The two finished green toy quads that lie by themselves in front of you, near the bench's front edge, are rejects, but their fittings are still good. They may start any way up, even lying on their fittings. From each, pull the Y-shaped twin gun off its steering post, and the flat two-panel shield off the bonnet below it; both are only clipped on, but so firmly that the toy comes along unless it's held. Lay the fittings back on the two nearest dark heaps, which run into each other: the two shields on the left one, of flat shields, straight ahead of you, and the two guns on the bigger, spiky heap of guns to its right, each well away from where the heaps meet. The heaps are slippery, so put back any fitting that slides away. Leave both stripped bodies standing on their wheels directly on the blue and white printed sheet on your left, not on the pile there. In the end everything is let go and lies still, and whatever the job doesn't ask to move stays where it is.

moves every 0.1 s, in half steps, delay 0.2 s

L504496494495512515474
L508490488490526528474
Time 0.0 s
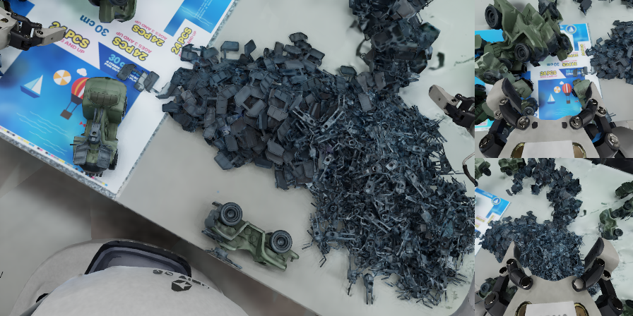C571 R634643323505558581600498496127e629659212 L459667351543558569586498448126e403674251

L518490480486540540482e438396561
L525498471484548545500e440374565
L526524462483552548500
L530542458481554544500
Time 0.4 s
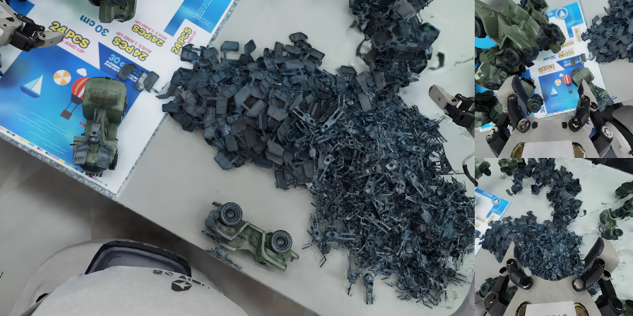C571 R634643323505558581600498496127e629659212 L462666348544569557575507434101e397665257

L534562456479558539500e509448555
L536572460479560534500e508440553
L528586463477560529500
L525590466476560525500
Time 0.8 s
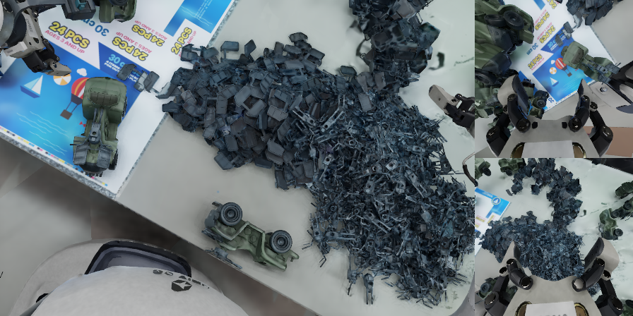C571 R634643323505558581600498496127e629659212 L469676338536589527533514407100e395649270

L514568477480546519500e526466543
L506542489484534513500
L502516499494516507500
L499506503
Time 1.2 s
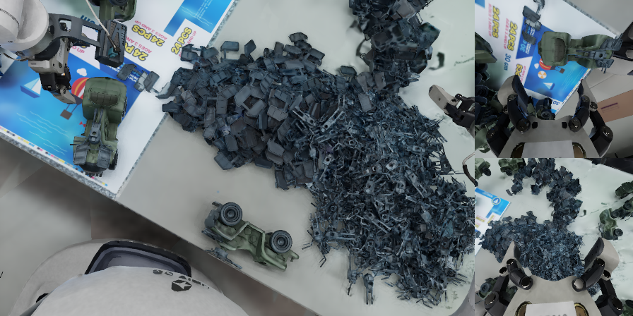C571 R634643323505558581600498496127e629659212 L474690332528596500495502400100e399642279

hold
hold
hold
L507532497497502499500
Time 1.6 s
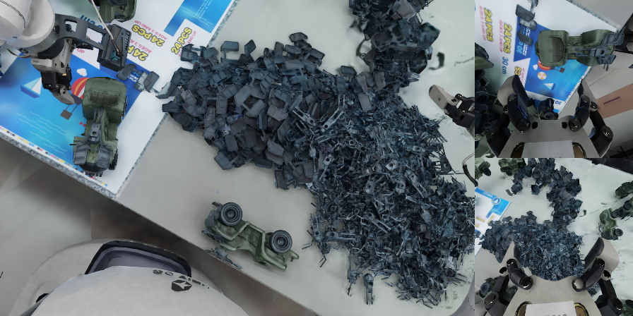C571 R634643323505558581600498496127e629659212 L474692332525597498491500400100e400640281

L516564496
L519582493
L519576493e508512503
L517566493e507502506
L510560494
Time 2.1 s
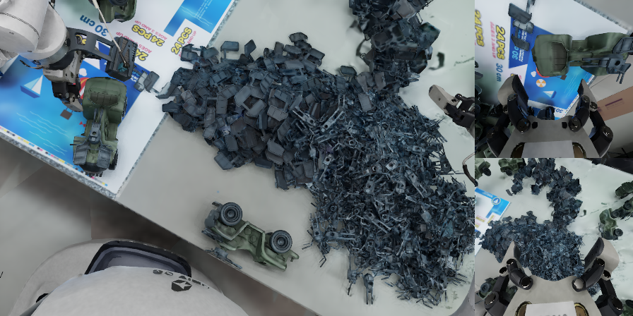C571 R634643323505558581600498496127e629659212 L477703332526596497490500401100e402645281

L507536497
L503516497
hold
hold
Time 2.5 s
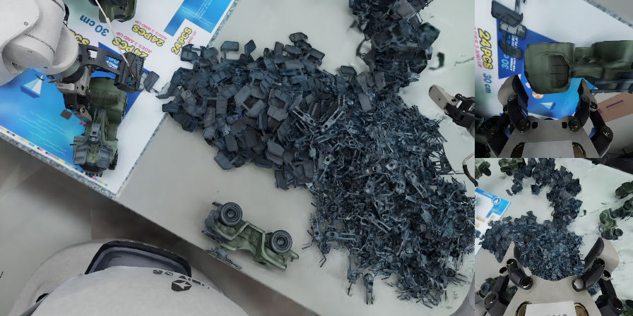C571 R634643323505558581600498496127e629659212 L479712331526597497490499401100e404646282

hold
R493502499499494496473 L500500500500500500460
R488504498497488493473 L500500500500500500460
R470512495497482488482e515478472 L500500500500500500460
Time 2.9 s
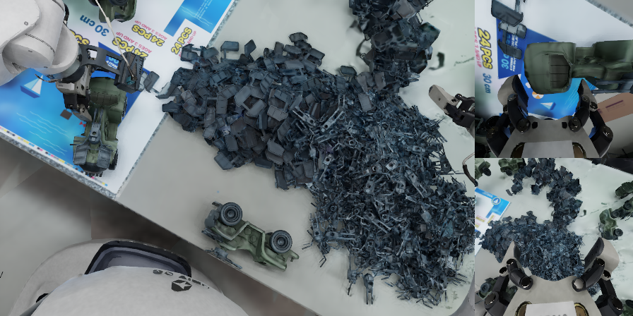C571 R633643323504558581600498496123e630659212 L479712331526597497490499401094e404646282

R458516491497478486500e517474463 L500500500500500500460e495480504
R446524485496476484500 L500500500500500500460e495476504
R438524486497476486500 L494500502501500502460
R434528486497478486500 L498468501
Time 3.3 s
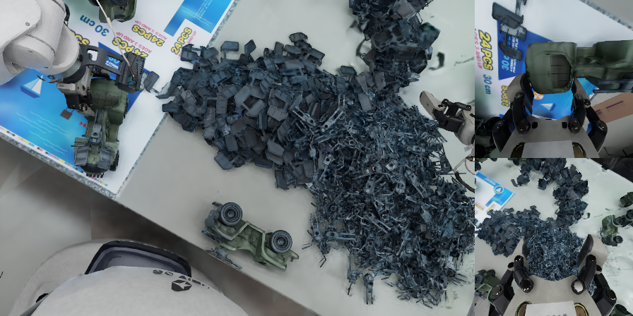C571 R627645322498559580599490510101e632656208 L480712331526596496490499401076e404645282

R434528486498480486500e509486475 L498438501
R434528486499480487500e511482474 L531410507508484493490
R436530485497480488500 L558404511513468488490e498458512
R434528486499478487500 L599426510512464487490e524474527
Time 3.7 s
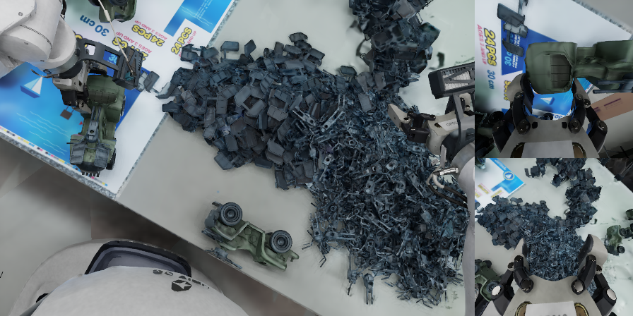C571 R615649320492560579596482523101e632656205 L479707331525597495490498401076e403642283

R434528486499480487500 L619450512512464487490
R435528488499480487500 L635470508511468485490
R432528486500478489500e501494497 L634476511511470485490
R430528487500478489500e501494497 L636480510509472484490
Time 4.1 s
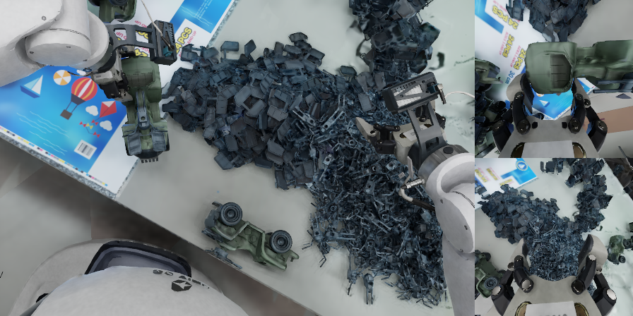C571 R602655317487562577590474536101e633655202 L495693334532594511517505402076e408639287

R436526485499478487500 L637482514509472484490
R436522487502476488500 L636484516510470481490
R437522489504476488500 L636484516510470481490e600498529
R449522490502478488500 L629486515509468479490e597498521
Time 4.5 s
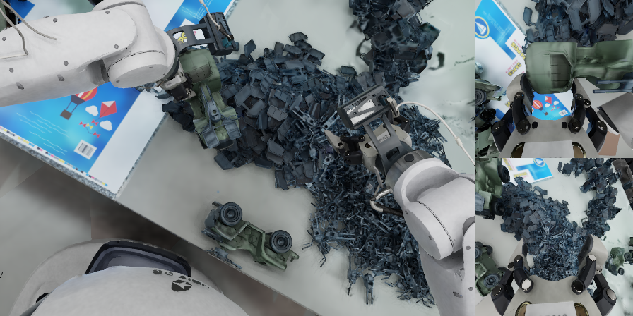C571 R588660314480563575580466550101e633655203 L525688336539589526543507410076e427644296

R455518490501480491500 L626486518511468478490
R474510495501484493500 L590490515510472481490
R483506496502486495500 L558492511510476483490
R494504500501492497500 L524496512509486490490
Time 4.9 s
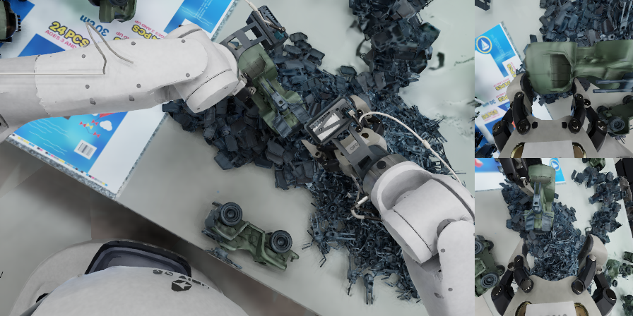C571 R578664312474564572569460560101e632656204 L550686338544581538564502423076e445647299

L511498506506498498490
L502496510
L501494508506500500490
L501492508506500500490
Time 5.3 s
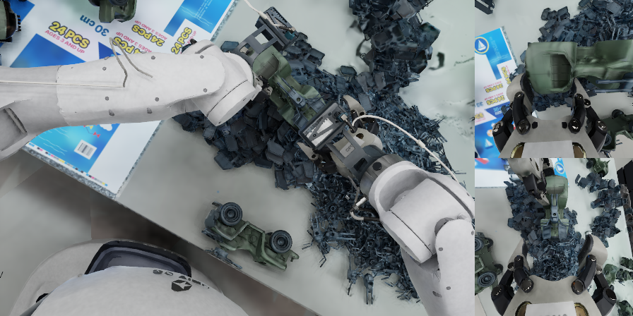C571 R577664312471564571565458563101e632656204 L555686339546578543570499429076e450649298

L501492508506500500490
L499496507
hold
hold
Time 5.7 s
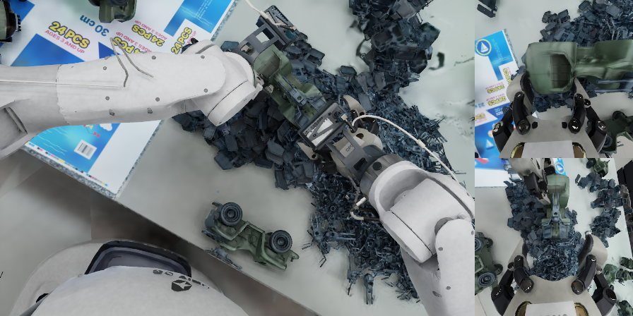C571 R577664312471564571565458563101e632656204 L555685339546577544570499429076e450649299

hold
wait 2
R494512517503500501500
R487526538503498501500
R483534539
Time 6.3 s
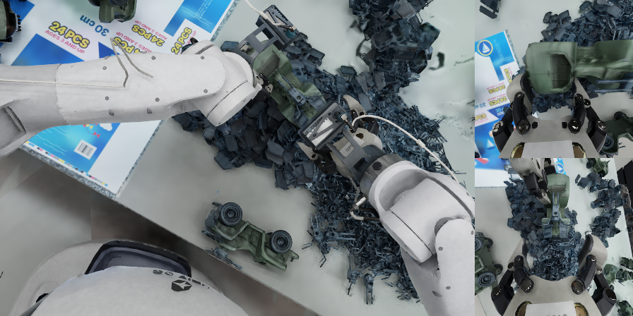C571 R577664312471564571565458564101e632656204 L555685340546577545570500429076e450648299

R486530534
R488526529
R488524529
R491514516
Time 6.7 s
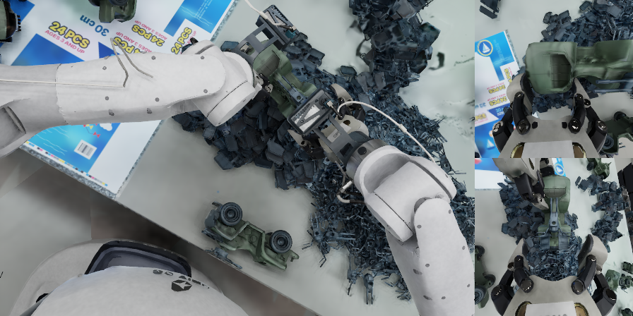C571 R574670320470563572565457563101e629661210 L555685340546577545570500429076e450648299

R496506506
R501498502
hold
hold
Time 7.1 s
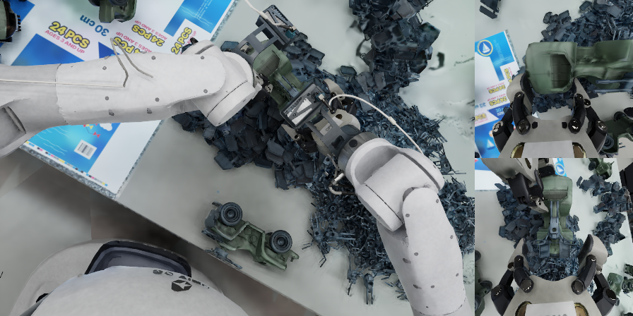C571 R573673323470563572565458564101e628663213 L555685340546577545570500429076e450648299

hold
R500496500503500501460
R500494500502500499460
R502496499500502500460
R502498499500502500460
R500498500500500500460
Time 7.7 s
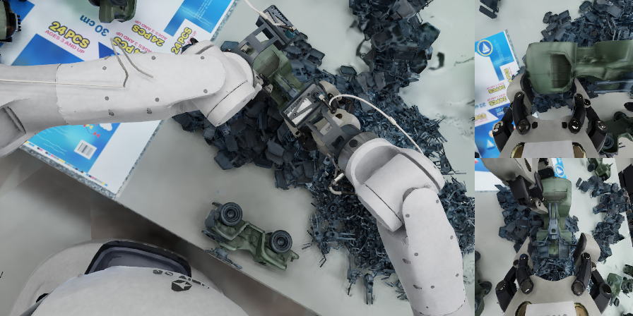C571 R573672323470562572565458563082e628663213 L555685340546576545570500429076e450648299

R500498500500500500460
R498486494
R496476491
R490462487
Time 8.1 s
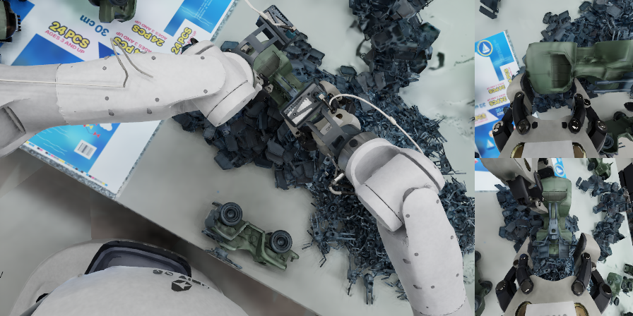C571 R573672323470563572565458563082e628662213 L555685340546576545570500428076e450648299

R491456484
R492460486
R494466490
R495482493
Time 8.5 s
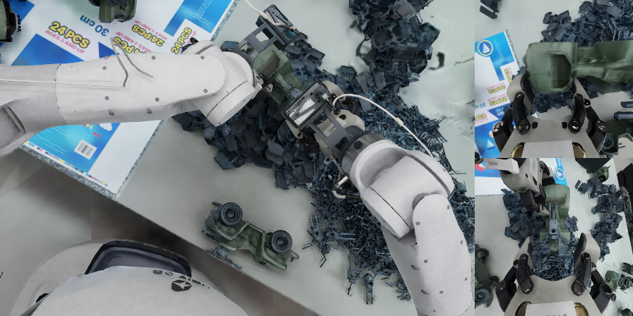C571 R571666320470563572565458564082e628661214 L555685340546576545570500429076e450648299

R497492497
hold
hold
hold
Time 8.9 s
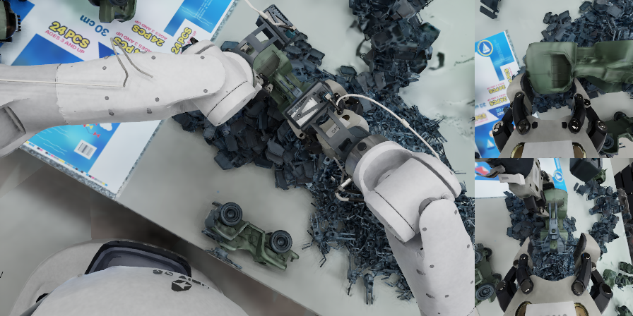C571 R571663319471563572565458563082e629660215 L555685340546576545570500429076e450648299

R516484476497502503490
R533468454493506505490
R577478450490514508490
R603496450487516512490
R623520457485518510490
R624530465485518510490
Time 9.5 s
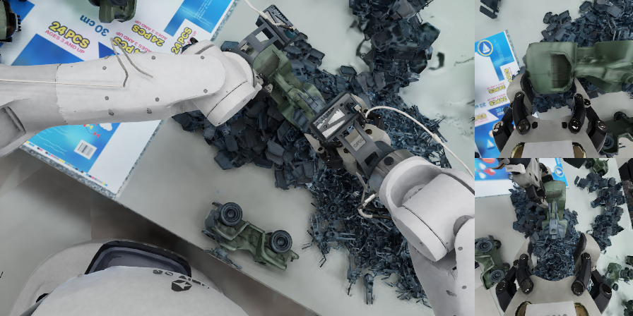C571 R577659312470564570569464563082e632656207 L555685340546577545570500429076e450648299

R623542468483518511490
R624548470483520511490
R618558472483520511490
R614566472482520509490
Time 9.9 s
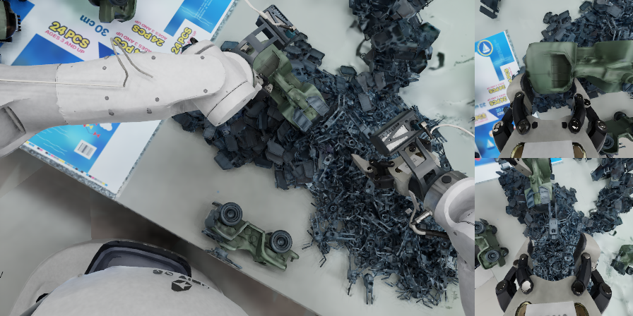C571 R603664303472570566579478557082e635645188 L555685340546577545570500429076e450648299

R582576478484518509490
R552580485488514507490
R523570493491508506490
R511558496494504502490
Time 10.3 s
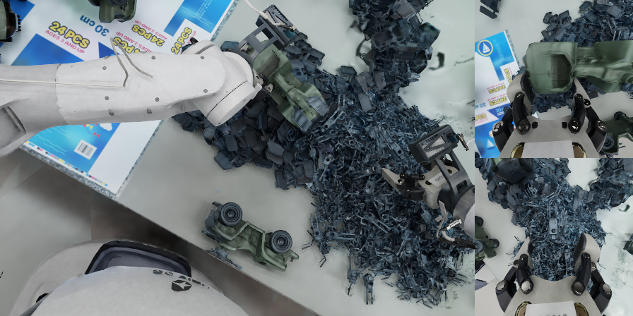C571 R621676299475574563587488548082e635640181 L555685340546577545570500429076e450648299

R503532497
R500516496
hold
hold
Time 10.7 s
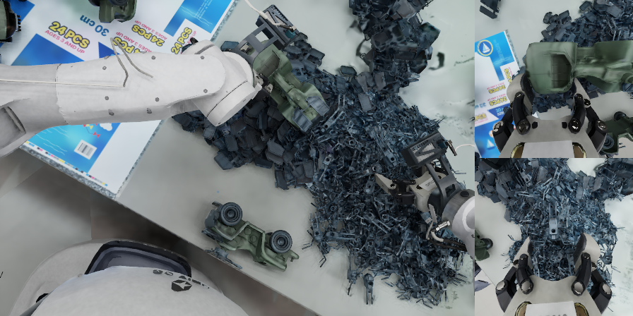C571 R623685298475575561588491547082e635640180 L555685340546577545570500429076e450648299

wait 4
R500500500500500500516
R500500500500500500516
R500500500500500500514
hold
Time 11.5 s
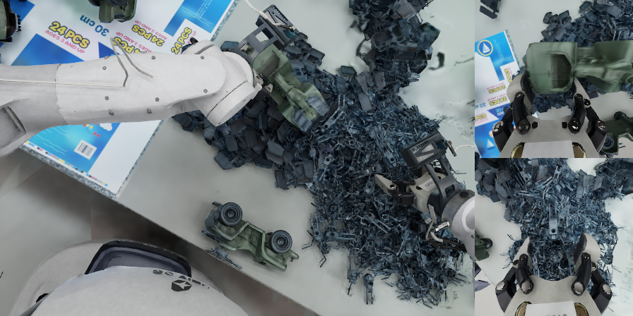C571 R623686298475575561588491547088e635640180 L555685340546577545570500429076e450648299

hold
hold
hold
R498466501502498499500
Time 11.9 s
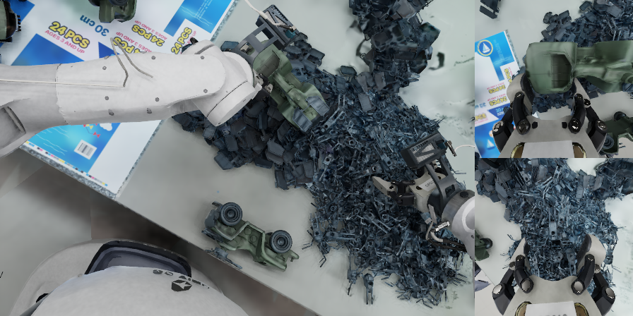C571 R623686298475575561588491547096e635640180 L555685340546577545570500429076e450648299

R496434501503496497500
R460408512511488491500
R421408517518480486500
R387430520522476485500
R375450522521476483500
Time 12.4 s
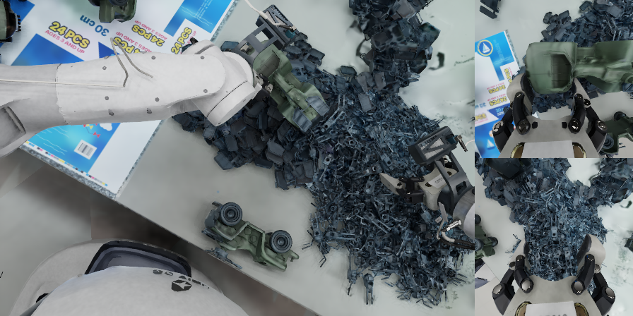C571 R619674299476574562585486550096e635640181 L555685340546577545570500429076e450648299

R364472527519476484500
R364480531519476484500
R387506541516478487500
R411524551514480488500
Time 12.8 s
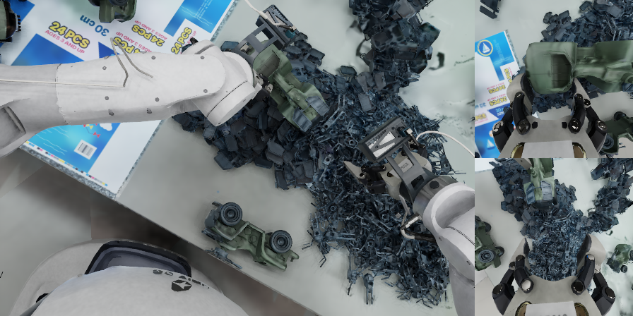C571 R596666304475569568574468559096e635647189 L555685340546577545570500429076e450648299

R446538548508490493500
R469538541
R484536536
R484536535
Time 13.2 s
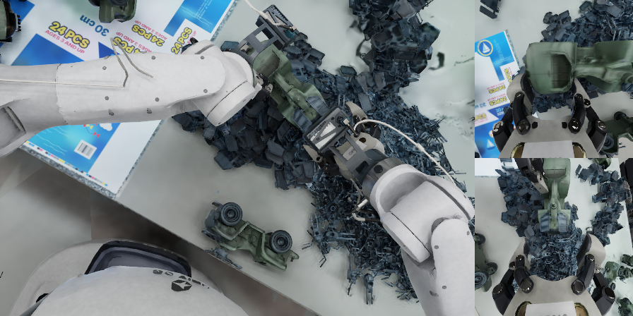C571 R582670312474565571565458563096e632657201 L555685340546577545570500429076e450648299

R489522520
R494508507
hold
hold
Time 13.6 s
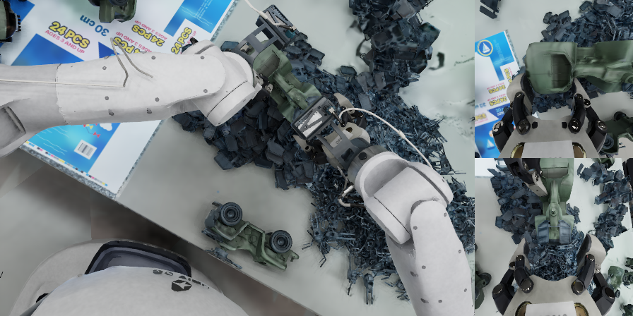C571 R579676318474565571566458563096e630662206 L555685340546577545570500429076e450648299

hold
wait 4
R497502503503496503460
R497504508509494505460
R503510503505498502460
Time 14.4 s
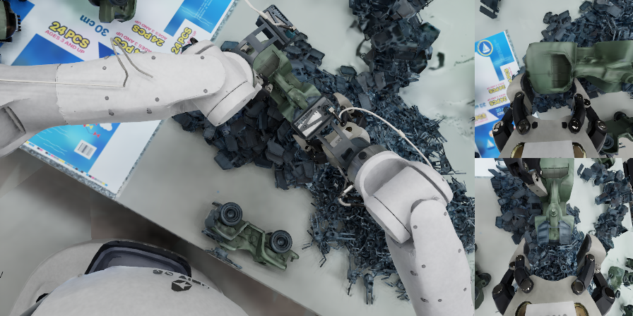C571 R579676318472564571565458563091e630662206 L555685340546577545570500429076e450648299

R506508498500500500460
R504504499499500498460
R504504499499500498460
R502492495499500498460
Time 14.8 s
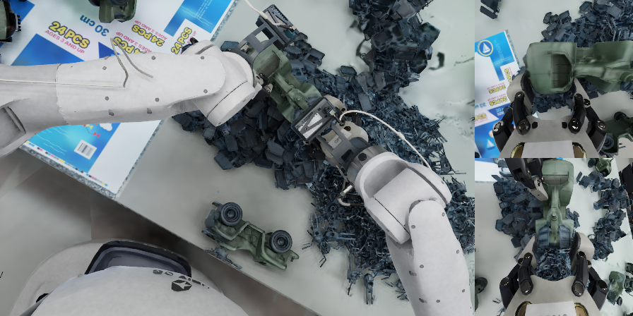C571 R578676319469561573565457563064e630662205 L555685340546576545570500429075e450648299

R498480490
R494466485
R491456482 L497502503
R492460486 L497502503
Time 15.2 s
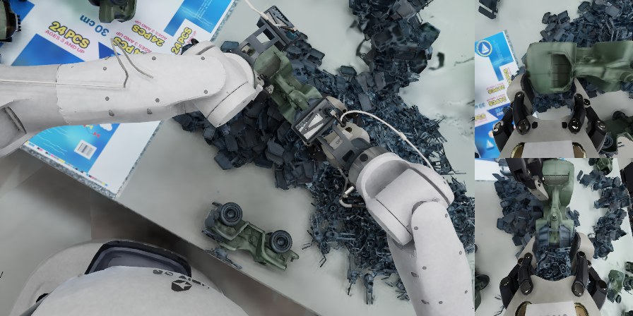C571 R578675318470562572564457564064e630662205 L555685339546576545570500428075e450648299

R496466489
R497480493
R499490496
hold
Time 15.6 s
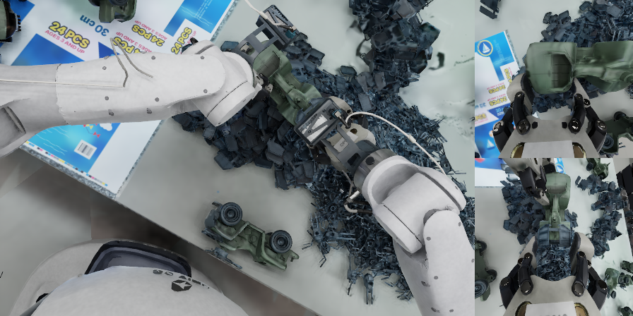C571 R576668315470562572564457564064e631660205 L555685340546576545570500428075e450648299

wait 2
L496496500503514512490
L489494500505528524490
R508486488494508507490 L473482507509542533490
R516474476489516511490 L456476509509552539490
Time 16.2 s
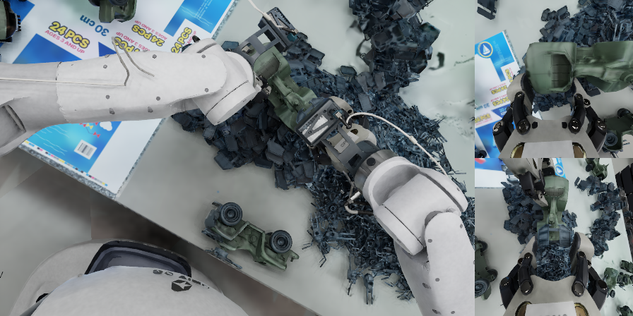C571 R576667315470562573564457563064e631659205 L555686339545578544567503426075e450647299

R510504524487524516490 L441474513509556539490
R493542574484530519490 L432476514508558536490
R478574595480528521490 L424484514505560535490
R476576596484526519490 L419486513505560533490e462440502
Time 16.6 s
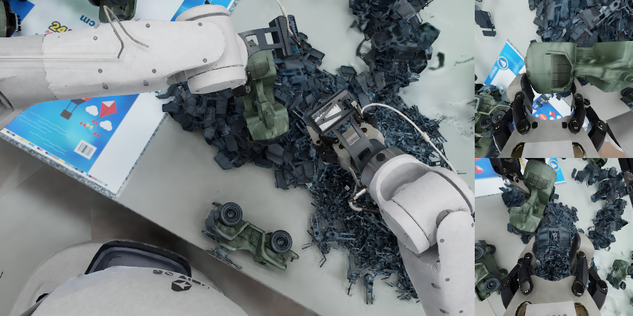C571 R579667317474565572576468556064e630660209 L545682340537588531527522406075e447636302

R479584588485526517490 L416490512502562532490e461440500
R479588582485524517490e456518563 L412492516503562529490
R484588556488520513490e469516536 L412500516500562526490
R493584531490516508490 L412506512497564525490
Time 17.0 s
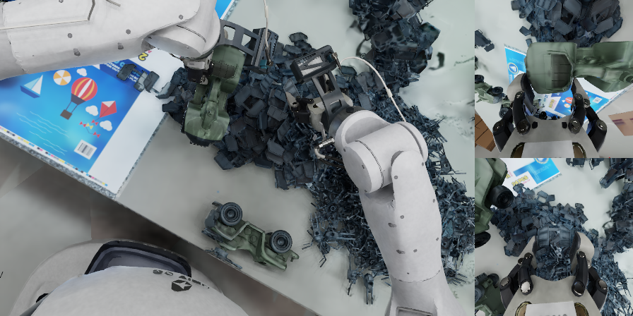C571 R575682336479569569589484543064e620668224 L529680341526595518476525406075e440625302

R496568510493508505490 L405508515494562522490e538242450
R496540501 L428506514499538518490e556278452
R498532501 L396510520495552526490e574306442
R498522501 L359512531494568528490e563358449
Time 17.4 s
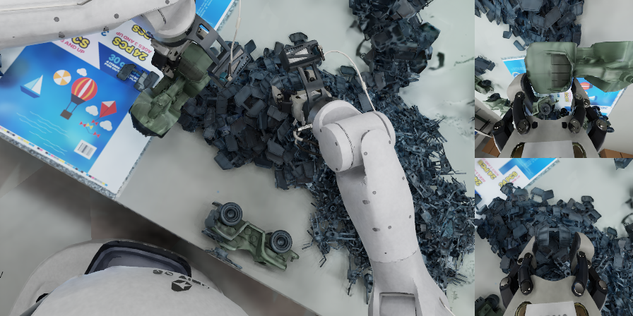C571 R574696341481572567593492535064e616671228 L521682341522597507440519422075e437610300

R497518497 L337518529489584532490e548408463
R497504499 L323528520481598533490e544444476
R497504499 L312538511474608536490e545470488
R498504501 L308552500468616539490e546500501
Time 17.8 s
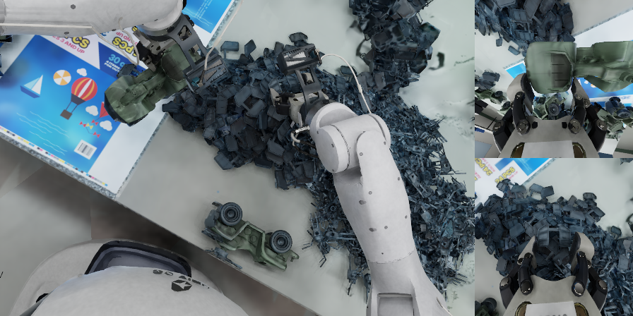C571 R574698342481572567593492535064e616672228 L513686345519598504421518442075e444594297

L305564492464622540490e545528514
L324576487462616539490e546554523
L357582487463600532490e544576528
L428570497479554517490
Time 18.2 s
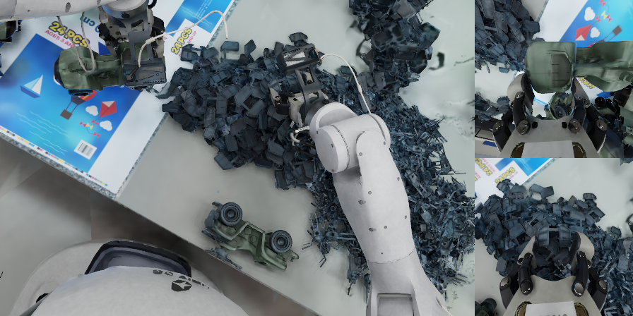C571 R574698342481572567593492535064e616672228 L495694346507599488400506494074e450594297

L486556502491522504490
L500550500496508500490
L500550500
L500528500
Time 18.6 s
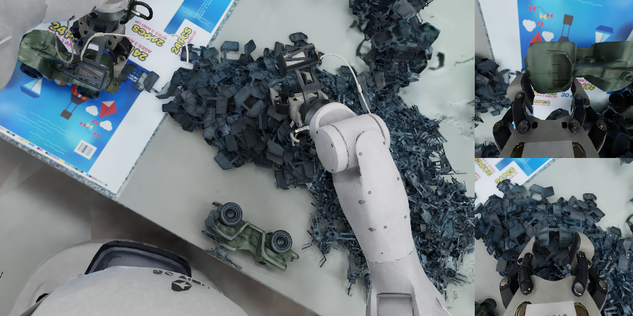C571 R574698342481572567593492535064e616672228 L481707345490596475405498531074e456605301

L502508499
L504504499
L504504499
L504504499
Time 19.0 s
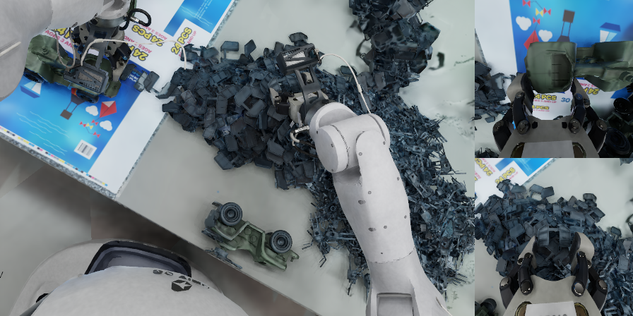C571 R574698342481572567593492535064e616672228 L481711345489596475405497531074e456609301

L504502499
L504502499
L504502499
R499502498500500500516 L504504499500500500524
R499502498500500500516 L506504498500500500524
R499502498500500500514 L503502497500500500521
L502498499500500500505
R503496501
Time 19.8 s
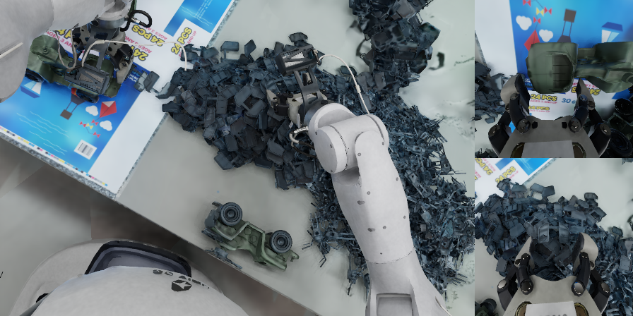C571 R574699342481572567593492535075e616672228 L481712345489596475405497531092e457610302

R503496501
R503496501
R502462499 L503470507
R502428499501498502500 L504442516
R516392485504488505500 L513418521502510495500
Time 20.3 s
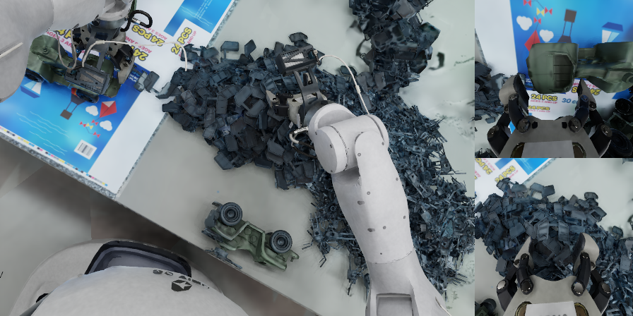C571 R574699341481572566593492535078e616671228 L481711345489596474405497531097e457609301

R531380466507482508500 L519412514503520492500
R554382446509482507500 L545430473504540488500
R558390436507480508500 L571452435504556483500
R563400432507480508500 L586474403502558484500
